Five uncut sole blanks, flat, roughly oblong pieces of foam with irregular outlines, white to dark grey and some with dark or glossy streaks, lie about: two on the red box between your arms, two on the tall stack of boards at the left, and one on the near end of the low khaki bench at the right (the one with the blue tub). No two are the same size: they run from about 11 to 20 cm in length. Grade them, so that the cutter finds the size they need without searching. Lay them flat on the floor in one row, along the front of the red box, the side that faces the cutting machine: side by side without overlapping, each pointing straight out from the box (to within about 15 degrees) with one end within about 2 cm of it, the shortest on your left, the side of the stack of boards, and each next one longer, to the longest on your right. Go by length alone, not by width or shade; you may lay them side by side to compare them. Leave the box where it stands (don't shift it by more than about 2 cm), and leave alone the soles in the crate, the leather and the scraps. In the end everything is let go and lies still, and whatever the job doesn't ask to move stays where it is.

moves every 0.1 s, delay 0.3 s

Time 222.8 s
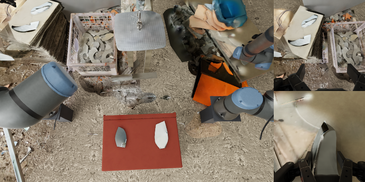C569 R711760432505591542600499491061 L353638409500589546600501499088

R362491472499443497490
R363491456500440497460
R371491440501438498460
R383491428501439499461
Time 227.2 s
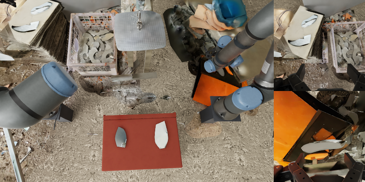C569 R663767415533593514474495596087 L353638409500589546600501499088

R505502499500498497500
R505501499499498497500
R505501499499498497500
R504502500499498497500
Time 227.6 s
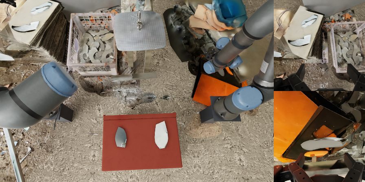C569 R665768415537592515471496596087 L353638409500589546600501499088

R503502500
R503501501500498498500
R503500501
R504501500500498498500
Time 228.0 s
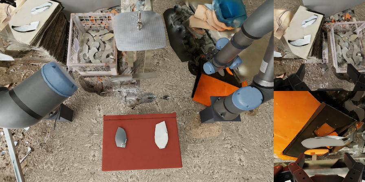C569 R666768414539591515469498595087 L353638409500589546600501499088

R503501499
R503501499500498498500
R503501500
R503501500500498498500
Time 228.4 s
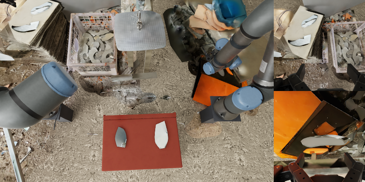C569 R667768415541590516467498594087 L353638409500589546600501499088

R503501500
R503501500500499498500
R503501500500499498500
R503501500
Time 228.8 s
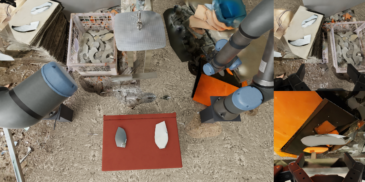C569 R668769414542589517465499594087 L353638409500589546600501499088

hold
hold
hold
hold
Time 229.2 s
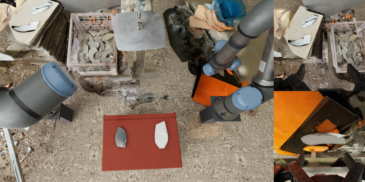C569 R669769415544588517464500593087 L353638409500589546600501499088

R500500500497493497460
R500501500494486495460
R500502501491480494460
R501503502491481494460
R502504503491481494472
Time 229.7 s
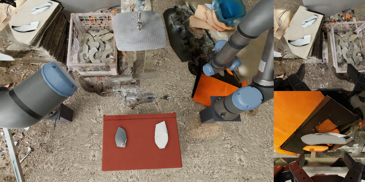C569 R669769415545588517457504590069 L353638409500589546600501499088

R502505504492481494478
R501506505491480495492
R501507505492481494500
R502508506491481494500
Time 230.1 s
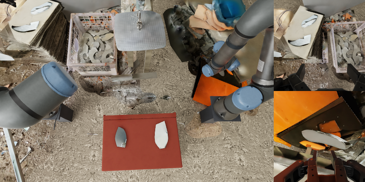C569 R670770415546587518440516578028 L353638409500589546600501499088

R503509506492481494500
R503509507491481495500
R503509506492481494500
R502509507491481494500
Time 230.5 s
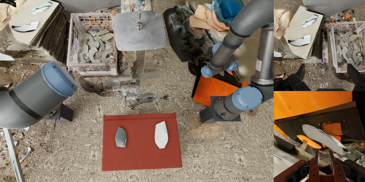C569 R671773417548586520425528559024 L353638409500589546600501499088

R502510507492481494500
R501507505495488496500
R502506504495489496500
R502506504495488496500
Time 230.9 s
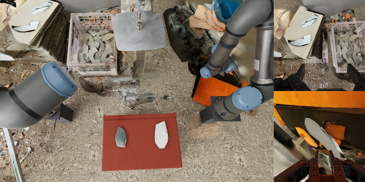C569 R672776419548585522415539536024 L353638409500589546600501499088

R501506505494487497500
R502506504495489497500
R501505504495490497500
R502507504495488496500
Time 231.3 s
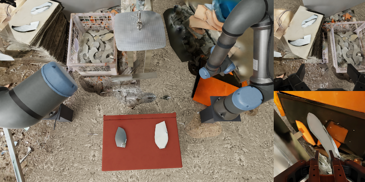C569 R673778421549584524413545519024 L353638409500589546600501499088

R501504503496492498500
R501504503497492498500
R501503503497493498500
R501504504496491497500
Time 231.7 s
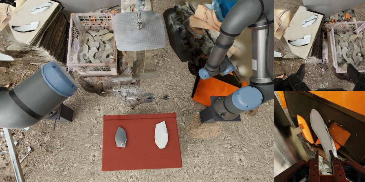C569 R673781422549584525413549504024 L353638409500589546600501499088

R501504503496492497500
R500504502497493498500
R501503502498494498500
R500502503498494498500
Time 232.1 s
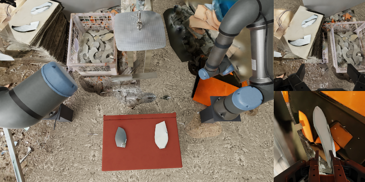C569 R674782423548584526415552493024 L353638409500589546600501499088

R501503502497494498500
R500503502497494498500
R501503502497495499500
R500502502498495499500
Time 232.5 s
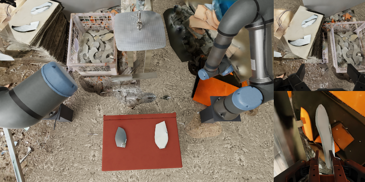C569 R674783423549583527417553485024 L353638409500589546600501499088

R500502502498496499500
R500502501498495498500
R500502502497494498500
R501502502497493498500
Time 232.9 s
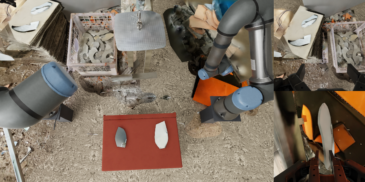C569 R674784424548583527419554478024 L353638409500589546600501499088

R500503502497494498500
R501503501498494498500
R500503502498494498500
R500501501498495499500
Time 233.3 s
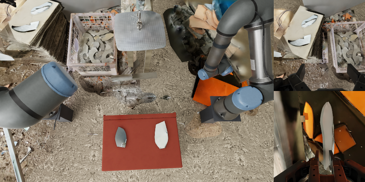C569 R675784425548583528422555470024 L353638409500589546600501499088

hold
hold
hold
hold
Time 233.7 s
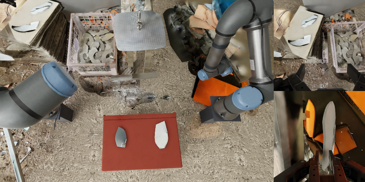C569 R675785425548583529426556463024 L353638409500589546600501499088

R500505501
R500509502
R500512502
R501511501
R501510501
R501508501
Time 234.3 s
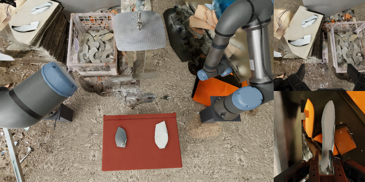C569 R675787425547583529425555463024 L353638409500589546600501499088

R500505500
R500503499
R497501498
R495501497
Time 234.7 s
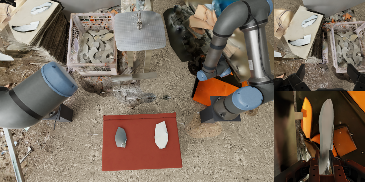C569 R675790426548583529425555463024 L353638409500589546600501499088

R495501498
R496501498
R496501498
R495501497
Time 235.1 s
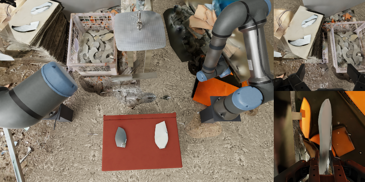C569 R674791425547583529425555463024 L353638409500589546600501499088

R497501498
R498501498
R499502498
R498503498
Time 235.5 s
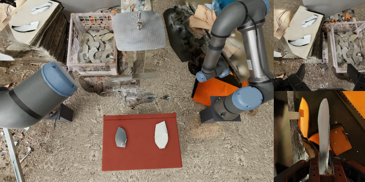C569 R672791425547583529425555463024 L353638409500589546600501499088

R498504498
R498503499
R498503499
R498502499
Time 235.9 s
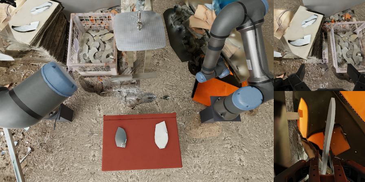C569 R672791424547583529425555463024 L353638409500589546600501499088

R499502499
R499502500
R499503499
R499503499
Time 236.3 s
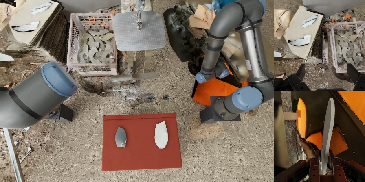C569 R671792424547583529425555463024 L353638409500589546600501499088

R499503499
R499502499
R498503500
R498503500
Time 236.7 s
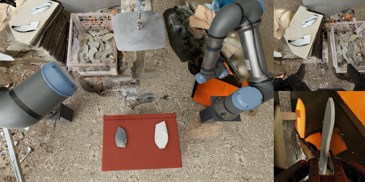C569 R671793423547583529425555463024 L353638409500589546600501499088

R499502500
hold
hold
hold
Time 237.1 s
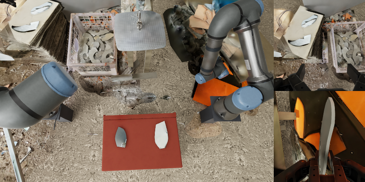C569 R670794423547583529425555463024 L353638409500589546600501499088

hold
R501501500502502498500
R502502500504503496500
R502503500505503494500
R502502500504502495500
R502502501504502495500
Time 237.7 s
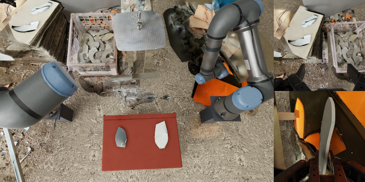C569 R670794423549582529426557464024 L353638409500589546600501499088

R503502501504503496500
R502502500504503495500
R502502500504503495500
R501502500503502496500
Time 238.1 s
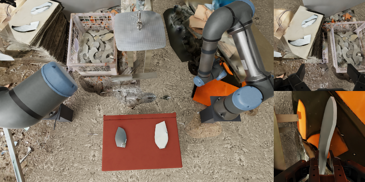C569 R671794423556576532429564471024 L353638409500589546600501499088

R502502500503502497500
R503502500503502496500
R503502500504503495500
R503502500504503495500
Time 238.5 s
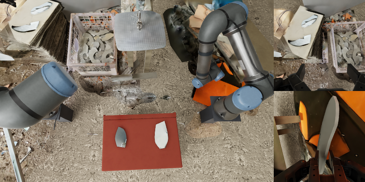C569 R672795424560572534432569476024 L353638409500589546600501499088

R501501500503502497500
R501501500
hold
hold
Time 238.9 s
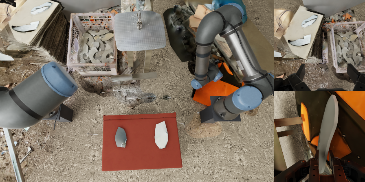C569 R673795424565567535435573481024 L353638409500589546600501499088

hold
hold
R502499500500500500476
R503497501500500500476
R504496501500500500478
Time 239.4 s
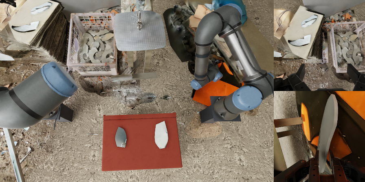C569 R673795424566566535435574482024 L353638409500589546600501499088

R503495501500500500494
R502497501500500500494
R501498501500500500495
R497495499
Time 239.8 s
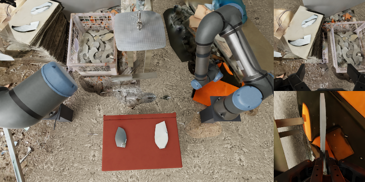C569 R674795424566566535435574481006 L353638409500589546600501499088

R494491498
R490488496
R489488496
R488488495
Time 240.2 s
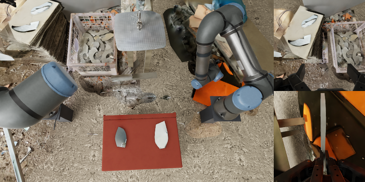C569 R674794424566566535435574481006 L353638409500589546600501499088

R488488496
R491491497
R495495499
hold
